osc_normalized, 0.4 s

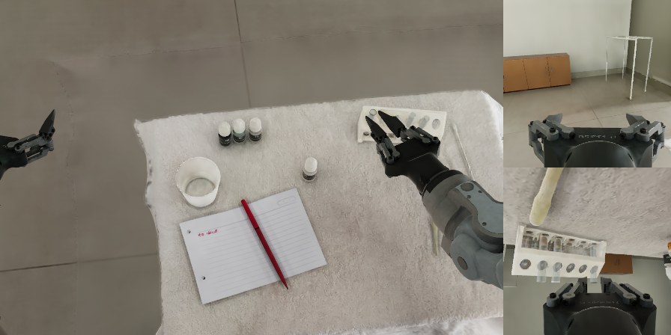R 526 -347 66, 85 39 -35, -42 91 0, 21. L 538 212 96, 95 -16 -27, -17 -99 -2, 102. Camera 12 -143 957, 43 0 -90, -1 -100 0

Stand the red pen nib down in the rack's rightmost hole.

[-0.096, -0.042, 0.035, 0.041, 0.055, -0.065, 0.42, 0.000, 0.000, 0.000, 0.000, 0.000, 0.000, -1.00]
